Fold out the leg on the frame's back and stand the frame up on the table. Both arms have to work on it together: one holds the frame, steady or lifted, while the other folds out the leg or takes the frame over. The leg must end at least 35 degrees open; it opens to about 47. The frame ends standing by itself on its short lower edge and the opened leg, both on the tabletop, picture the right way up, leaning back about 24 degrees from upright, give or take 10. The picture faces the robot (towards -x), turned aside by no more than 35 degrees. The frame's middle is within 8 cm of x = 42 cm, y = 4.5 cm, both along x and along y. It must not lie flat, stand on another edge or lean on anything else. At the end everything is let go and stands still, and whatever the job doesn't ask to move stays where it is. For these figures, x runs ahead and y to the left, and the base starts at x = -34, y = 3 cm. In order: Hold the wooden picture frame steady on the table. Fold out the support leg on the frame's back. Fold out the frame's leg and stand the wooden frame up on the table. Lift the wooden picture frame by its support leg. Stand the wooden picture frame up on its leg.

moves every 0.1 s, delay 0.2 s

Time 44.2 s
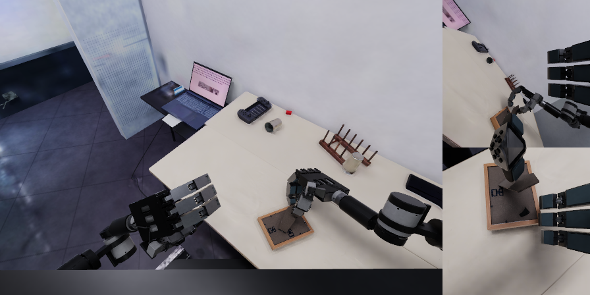C549 R568682333480585452466448422056e666618275 L486642312558556559538417542076e384644251 E500548

R497503497499503499500e492510492 L497497499502500499500
R497503496499503499500 L497498499
R498502498499503500500 L497497500
R499502498 L497498500501500499500
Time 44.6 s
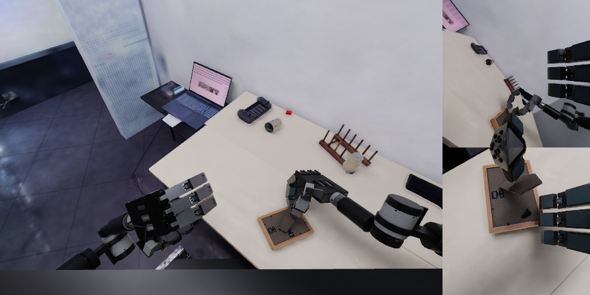C549 R567683332478585452462447424056e664620273 L484640312559554560537416540076e384644250 E500548

R499502498499502500500 L498498500
R499502499 L498498499501501499500
R499502499500502499500 L498498500
R499502499e495506495 L499498500e505501498
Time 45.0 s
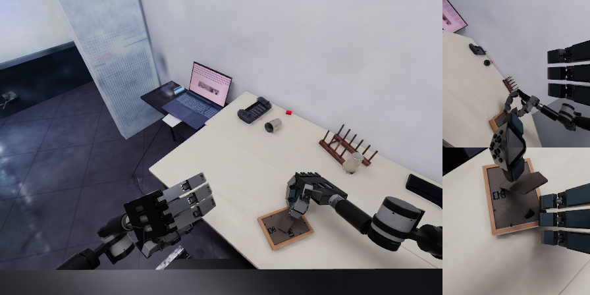C549 R566684331477584451460446426056e662622273 L484639312560553560536415538076e384644250 E500548

R498501499499501500500 L498499500e505501497
R498501498499502500500 L498499500501500499500
R499502498 L499499499
R499501499 L499498500
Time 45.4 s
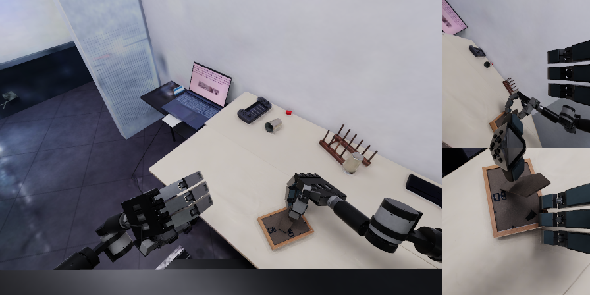C549 R565685330477584451458446427056e660624272 L482639313560552561536414538076e385644250 E500548

R499501499499501500500 L498498500501500500500
R499502499499502500500 L498499499
R499502499e495506493 L498499499501500499500
R499501498500502499500e495506493 L498498500
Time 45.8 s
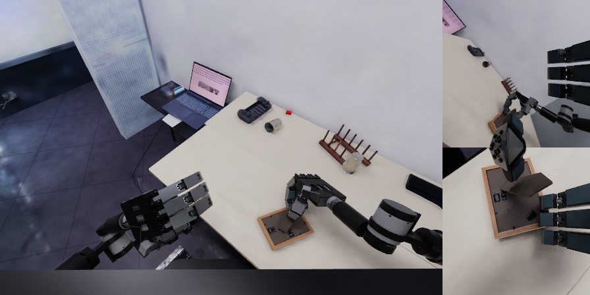C549 R565685330476584451456446428056e659625271 L482638312561551561535414537076e385644250 E500548

R499501497
hold
hold
hold
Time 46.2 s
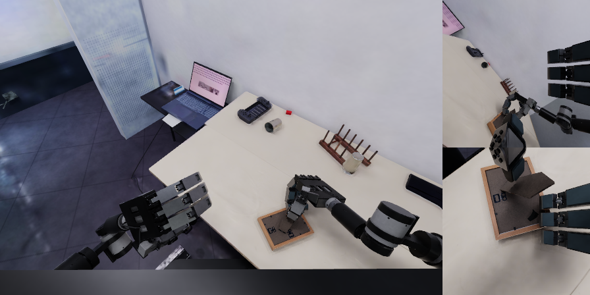C549 R565686330475584452454446429056e657627270 L482638312561550561535413536076e385644250 E500548

R500500500500500500460
R500500500500500500460
R500500500500500500488
R500500500500500500483
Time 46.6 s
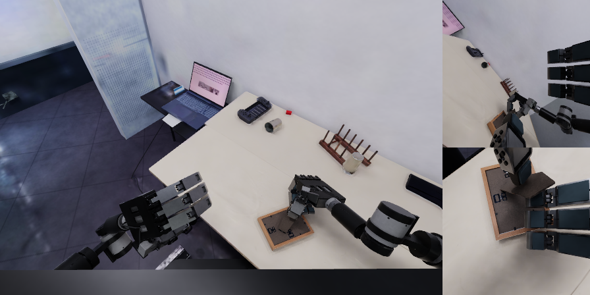C549 R565686329475584452454446430015e657627270 L482638312561550561535413536076e385644250 E500548

hold
hold
hold
hold
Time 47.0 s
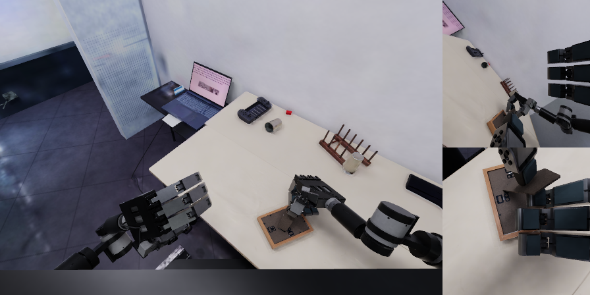C549 R565686329475584451454446430000e657627270 L482638312561550561535413536076e385644250 E500548

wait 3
R499494500 L501500500
R498488501 L502500501
R498486501499499501500 L502500501501500499500
R497486501 L502500501
R498487501 L502499501
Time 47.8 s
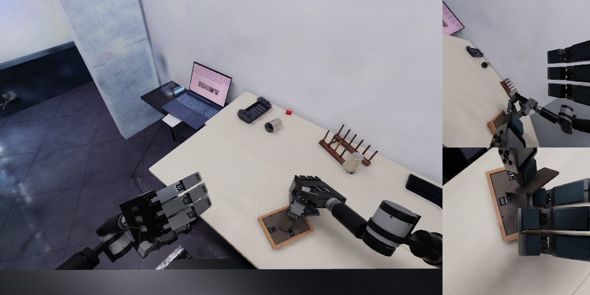C549 R564684328476583450455445430000e657627270 L482638312561550562535413536076e385644250 E500548

R497486501e497503497 L502499501
R497486501e496503497 L502499501
R498492500
R497493500500499500500 L501500501501500499500
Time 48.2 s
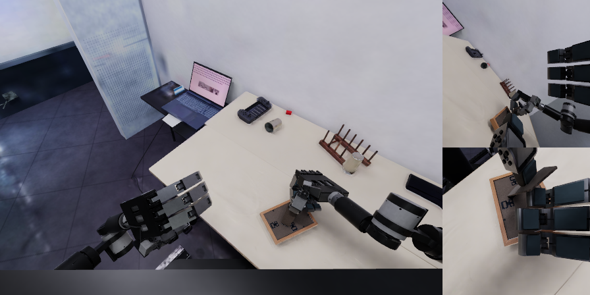C549 R564677330476584450454445430000e657627272 L482638312562549562534413535076e386644251 E500548

R495489501 L501500502
R494487502499499501500 L502499501
R494487502 L502499501
R494487501e492506499 L502500501
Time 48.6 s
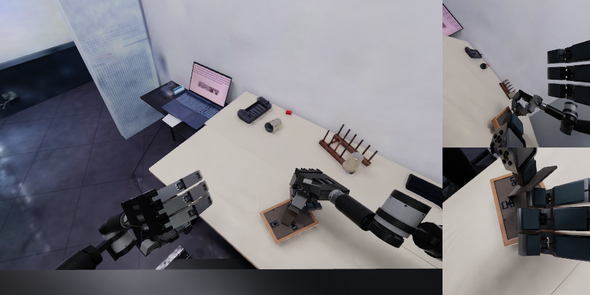C549 R563674329477583449455445430000e656628272 L482638313562548562533412535076e386645252 E500548

R494487501500499501500e491507497 L502499501501500499500e508501500
R492486502 L502499501e508501501
R496492501
R496493500499499500500 L501500501
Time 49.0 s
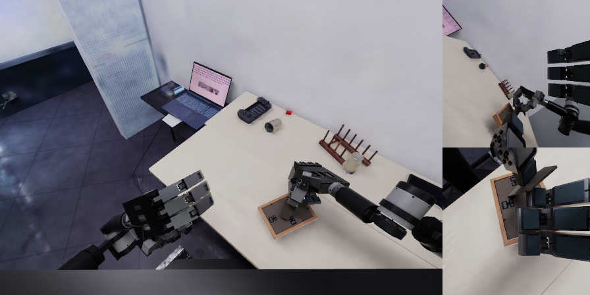C549 R560668331477583449457445429000e653629274 L483637313562547562533412534076e388645252 E500548

R494489502499498500500 L502500501
R492488502 L502500501
R492488502499499501500e487507501 L502499501501500499500
R492488502e487508500 L502499501
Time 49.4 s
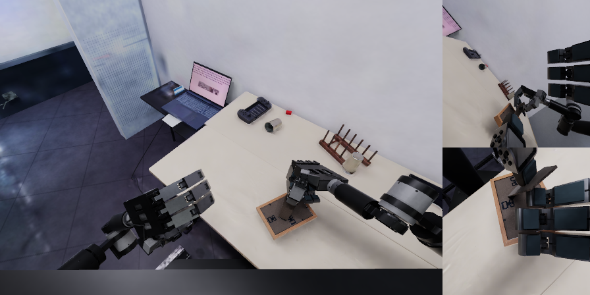C549 R558665330479582447458444429000e650630276 L484637314562547563532412534076e389645252 E500548

R491488502499499502500 L502500501
R492488501 L502500501
R495493501
R494493502500499500500 L502500501
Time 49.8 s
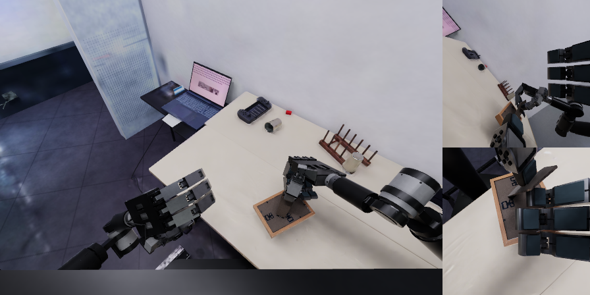C549 R555660331479581446460442429000e645632278 L484637314563546563532411533076e390645253 E500548

R492490502499498500500 L502500501501500499500
R491488502499498501500e484506504 L502499501
R491488502e484506503 L502499501
R490488502499499502500 L502499501
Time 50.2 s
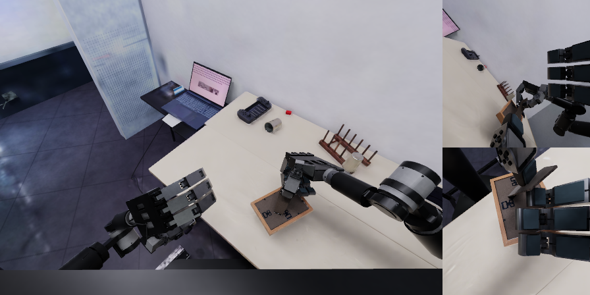C549 R552656332480581445461442428000e641633282 L485637315563545563531411533076e391645254 E500548

R491489502499498501500 L502500501
R491488503 L502500501501500499500
R495493502
R494493501499498501500 L501499501
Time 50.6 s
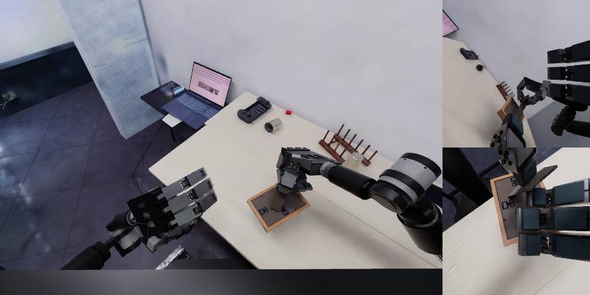C549 R549651333481581444464441428000e635635285 L486637315563544564531410532076e391645254 E500548

R492490502e484503505 L502499501
R490489503499498501500e481504505 L502499501
R490489502 L502500501
R490489502499499501500 L502500501501500499500
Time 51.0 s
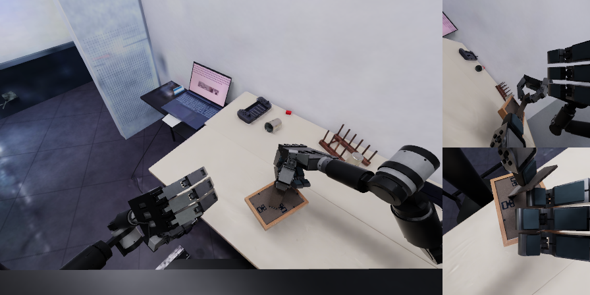C549 R546648333482580442466440428000e629635288 L486637315563544564530410532076e392645255 E500548

R490489503499498501500 L502500501
R490488503 L502499501
R494493501
R494494501500499500500 L501500501
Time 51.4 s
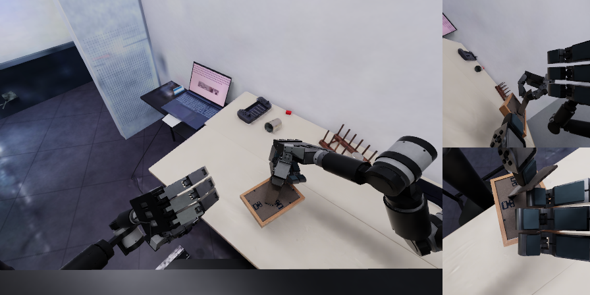C549 R542643335483579441468439428000e623635292 L487637316564543564529410531076e393645256 E500548

R492491502499498500500 L502500501
R490489503499498501500 L502499501501500499500
R490489503499498501500 L502499501
R490489502499498501500 L502500501
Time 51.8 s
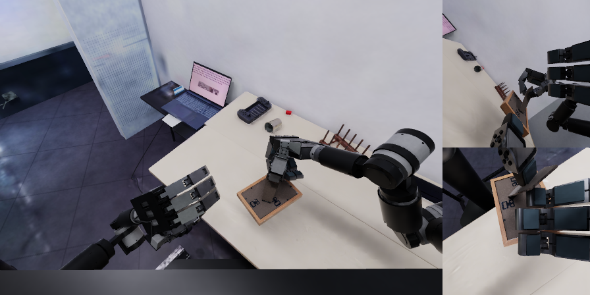C549 R539640335484578440469438428000e618634296 L488637316564542564529409531076e394645257 E500548

R490489502499498501500e484498507 L502500501
R490489503e483497507 L502499501
R493494501
R493494502500498501500 L501500501501500499500
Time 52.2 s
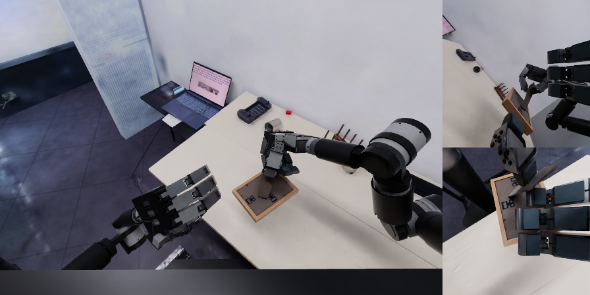C549 R535635336486577438472437428000e612632300 L488636317564542565528409530076e395645257 E500548

R491491503 L502500501
R490489502499498501500 L502499501
R490490502 L502499501
R489490503499498501500 L502500501501500499500
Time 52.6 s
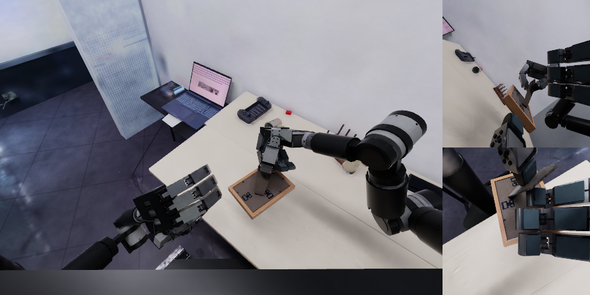C549 R532632337486577438474436427000e608631303 L489636317564541565528409530076e395645258 E500548

R490490503 L502500501
R491491502499498500500 L502499500
R494494501
R494494501 L501500501
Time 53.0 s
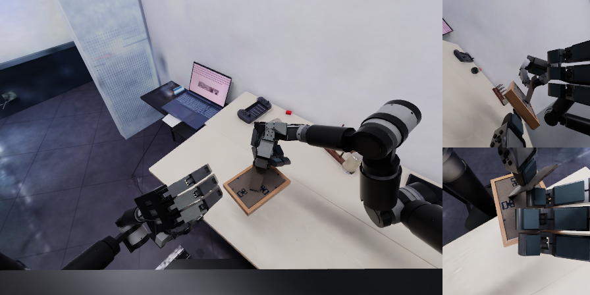C549 R528628339487576436476435428000e603628307 L490636318565540565527408529076e396645259 E500548

R493493502499499501500 L501500501
R493493502 L501499501
R494494501500499501500 L502499501
R495495501 L501500501501500499500
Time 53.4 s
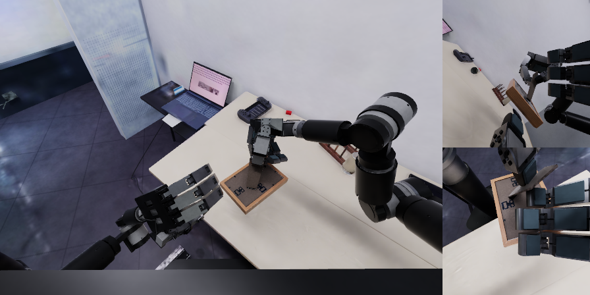C549 R525626339489575435478434428000e600626309 L490636318565539565527408529076e397645259 E500548

R495496501499499500500 L501500500
R495496501
R496496501 L501500501
R496496501500499501500
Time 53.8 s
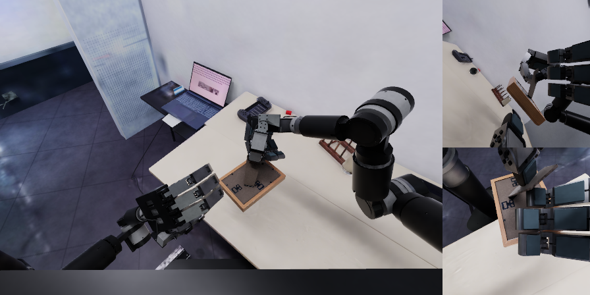C549 R523624340489575434479434428000e598624310 L491636318565538566526408528076e397644260 E500548

R497497501
R497497501 L501500501
R497497501
R497498500500499500500
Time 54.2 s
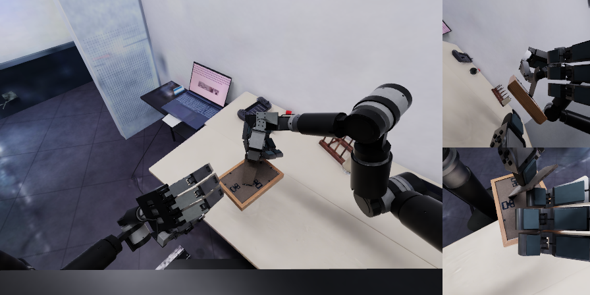C549 R522622340490575434480434428000e596623311 L491636318565538566526408528076e397644260 E500548

R498498500
R498498501 L501500500
R498498501e493501498
R498498500e493501497
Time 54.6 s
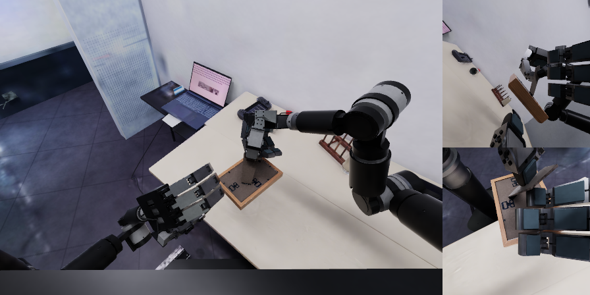C549 R521621340490575434481434428000e595623312 L491636318565538566526408528076e398644260 E500548

R497498500 L500499501
R498498500499499500500
R498498500 L501500500
R498498501
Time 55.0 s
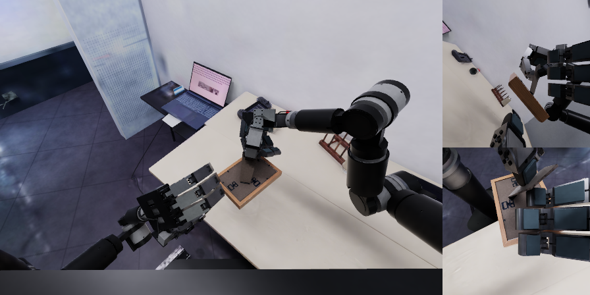C549 R520621340491575434481434428000e593623312 L491636319565538566526408528076e398644261 E500548

R498498501
R498498500
R498498500 L500500500501500500500
hold
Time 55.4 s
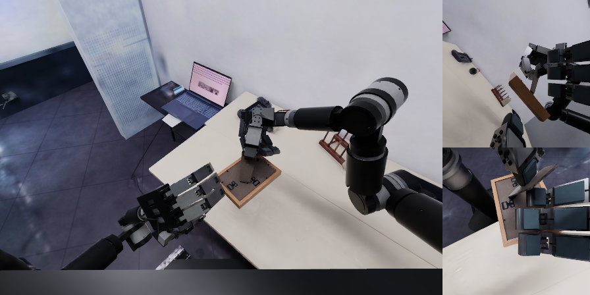C549 R520620341491574434481433428000e592622312 L491636319565538566526408528076e398644261 E500548

Re497502497
Re497502497
hold
hold
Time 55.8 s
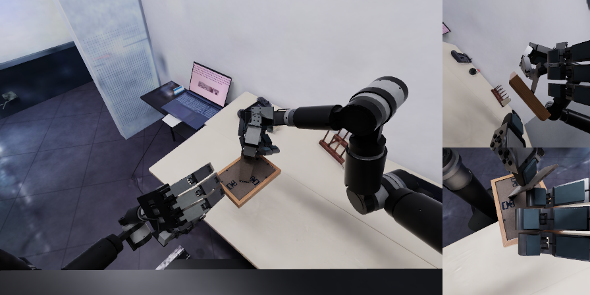C549 R519619341491575434482434428000e591622312 L491636319565538566526407527076e398644261 E500548

hold
L505499504
L509499508
L510499510
L511499509
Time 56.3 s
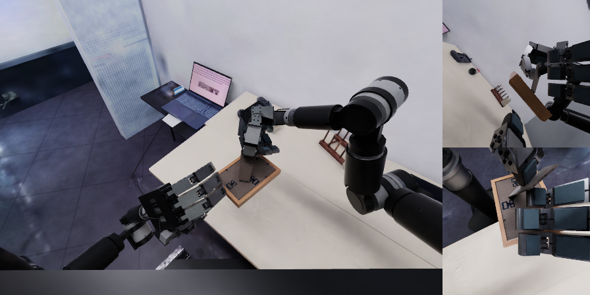C549 R519619341491574434482434428000e591622312 L493636320565538566526407527076e399644262 E500548

L511499509
L508500507
L507500507
L508499507
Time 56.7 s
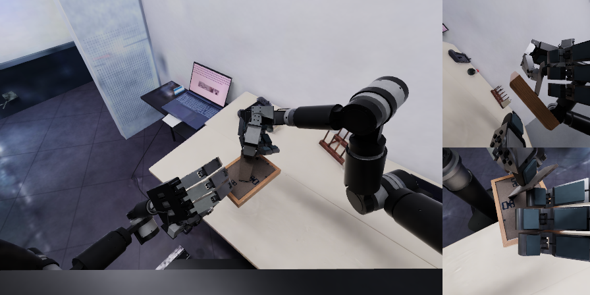C549 R519619341491575434482434428000e591622312 L497636324565538566526407527076e403643267 E500548

L507499506
L506499505
L506499505500501500500
L506500505
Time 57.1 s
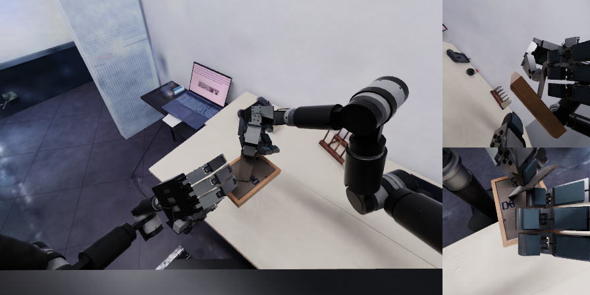C549 R519619341491575434482434428000e591622312 L500636326565538566526407527076e406642270 E500548

L505500505
L504499504
L504499503
L504500503
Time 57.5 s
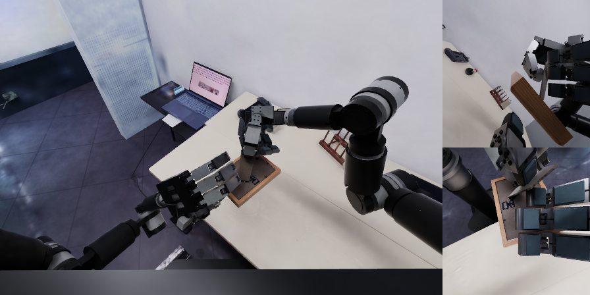C549 R519619341491575434482434428000e591622312 L502636329566538565527407527076e408641273 E500548

L503500503
L501499502
L504496503
L508493506
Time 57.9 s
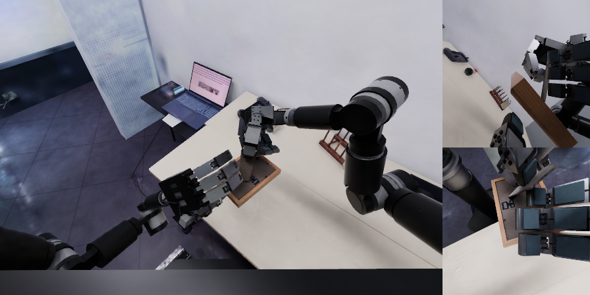C549 R519619341491575434482434428000e591622312 L504636330565538565526407527076e410640274 E500548

L507493506
L503497503
hold
hold
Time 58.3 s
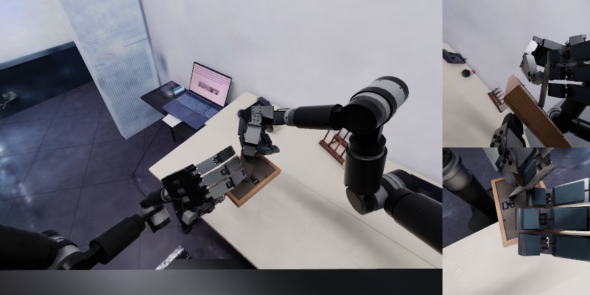C549 R519619341491575434482434428000e591622312 L506633331566537566526407526076e411640276 E500548

hold
L500500500500500500460
L500500500500500499460
L500500500500500499480
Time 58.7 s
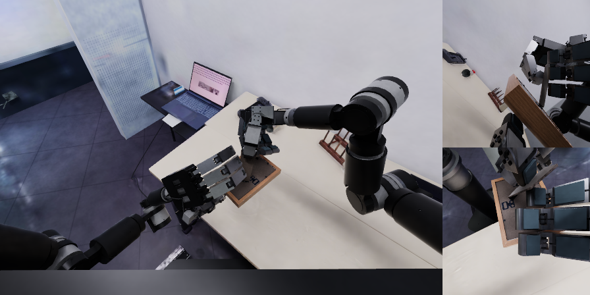C549 R519619341491575434482434428000e591622312 L506633331566537565526407527055e411640276 E500548

L500499500500500500477
hold
hold
hold
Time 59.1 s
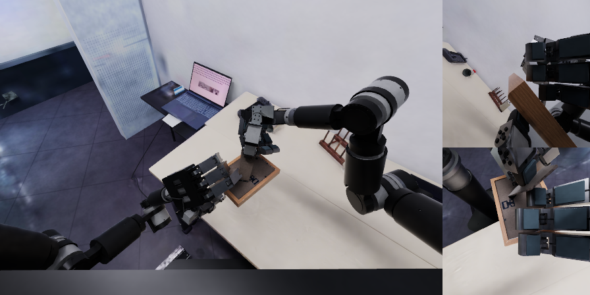C549 R519619341491575434481434428000e591622312 L506633332565538566526407527014e411640276 E500548

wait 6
B502500495
B502500489
B503500484
B503500481
B503499479
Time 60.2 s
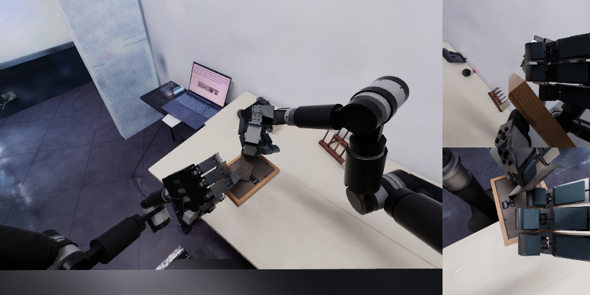C549 R520619341490575434481434428000e592622312 L506633332566537565526407527014e412640277 E500548

B503499479
B503499478
B503500478
B504500478
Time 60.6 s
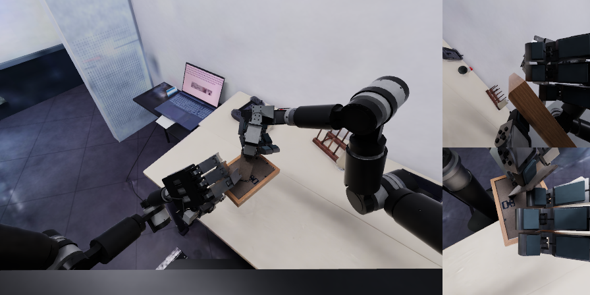C549 R521618342490575434480434428000e592621312 L507633333566537565526407527014e412639279 E500548

B504500478
B504500478
B503500477
B503499477
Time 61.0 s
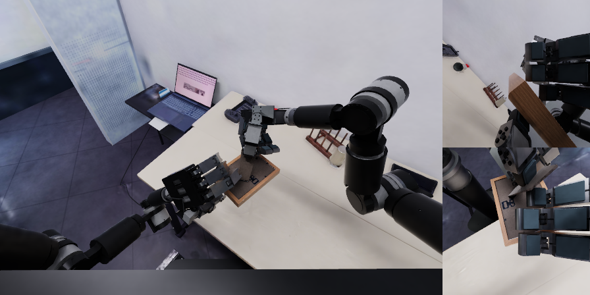C549 R521618343490575434480434428000e592621312 L507633333566537565526407527014e412639279 E500548

B503499477
B503499478
B503500478
B503500478
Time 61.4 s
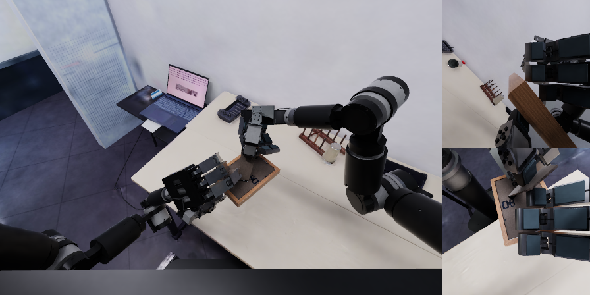C549 R521618342490575434480434428000e592621312 L507633333566537565526407527014e412639279 E500548

B503500478
B503500478
B504500477
B504500477
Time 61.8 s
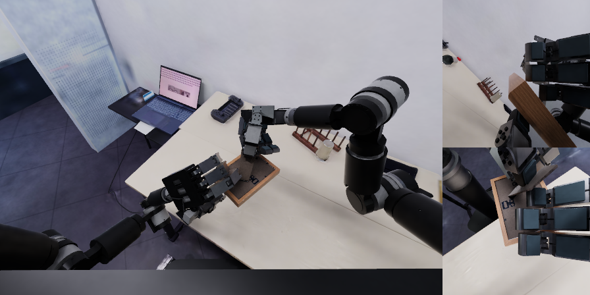C549 R516616342491575434482434428000e588619313 L502630332565537566526407527014e408637277 E500548

B504500477
B503499478
B503499478
B503500478
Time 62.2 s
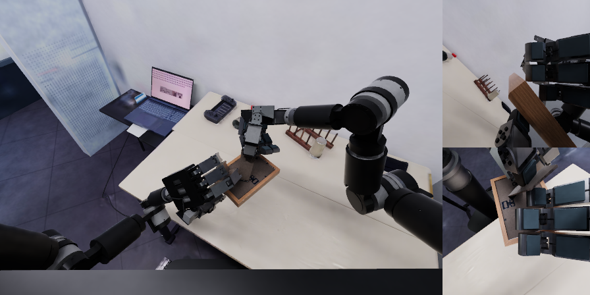C549 R516616342491575434482434428000e588619313 L502630332565537566526407527014e408637277 E500548

B503500478
B503500477
B503500477
B503500477
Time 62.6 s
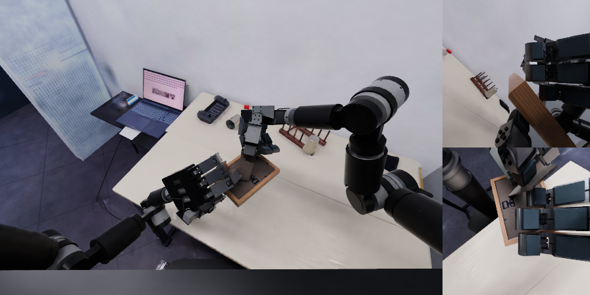C549 R516616342491575434482434428000e588619313 L502630332565537566526407527014e408637277 E500548

B503500477
B503500478
B503500478
B503500478
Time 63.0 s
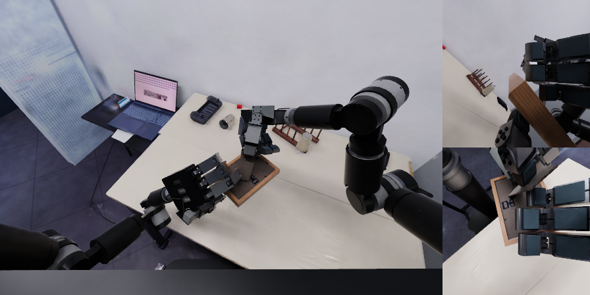C549 R522620340491575434482434428000e594623311 L509634331565537566526407527014e415641275 E500548

B503500478
B503500478
B503500478
B504500477
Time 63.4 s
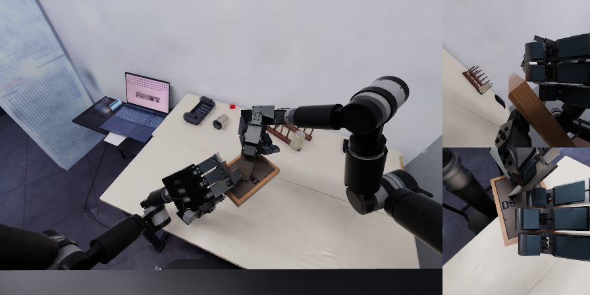C549 R522620340491575434482434428000e594623311 L509634331565537566526407527014e415641275 E500548

B504500477
B503500477
B503500478
B503500478
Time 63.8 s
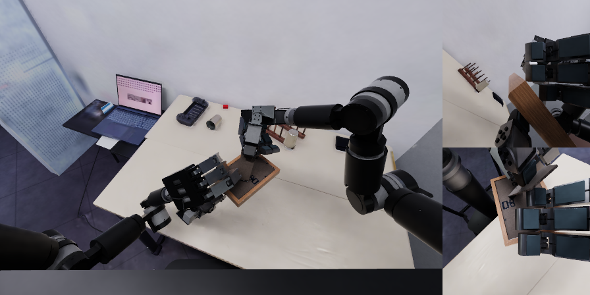C549 R522620340491575434482434428000e594623311 L509634331565537566526407527014e415641275 E500548

B503500478
B503500483
B502500489
B501500494
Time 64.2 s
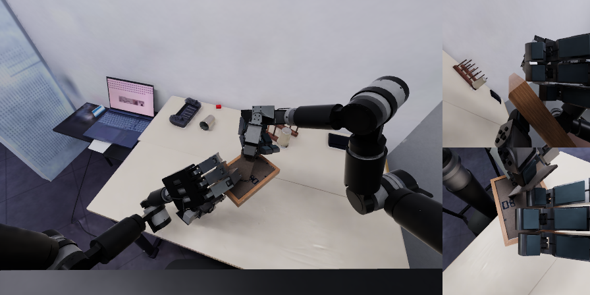C549 R520619343490575434481434428000e591622313 L506634334566537565526407527014e411640279 E500548

hold
hold
hold
hold
